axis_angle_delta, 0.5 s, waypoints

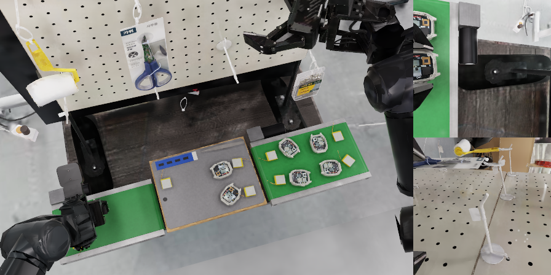R 642 -139 594, 54 83 -14, 84 -52 13, 99. L 522 261 108, 43 1 -90, 3 -100 0, 41. Camera 161 56 1198, 40 -10 -91, -25 -97 0

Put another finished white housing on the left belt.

right position: -8.2 0.7 -9.0; rotation: -0.84 0.31 0.44 11.2; gripper: 5.7
left position: -0.3 0.0 -2.8; rotation: -0.24 0.89 0.40 0.1; gripper: 2.0
